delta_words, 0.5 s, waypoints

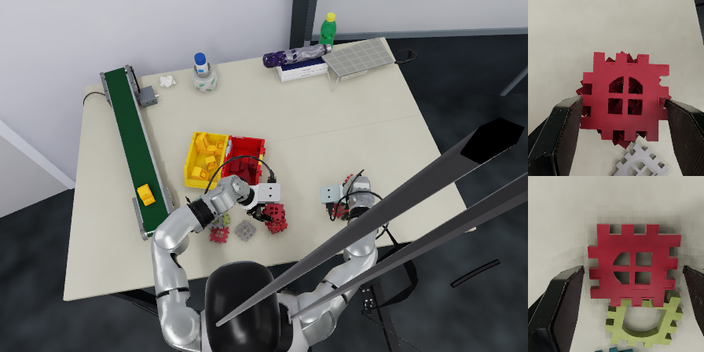R 226 987 369, -13 99 -1, 3 2 100, 62. L 7 897 332, 58 81 -5, -5 -2 -100, 52. Camera 1004, -1 90 44, 100 1 0

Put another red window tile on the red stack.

R tipaway 0 open 1 L left 1 down 3 tipaway 0 close 24
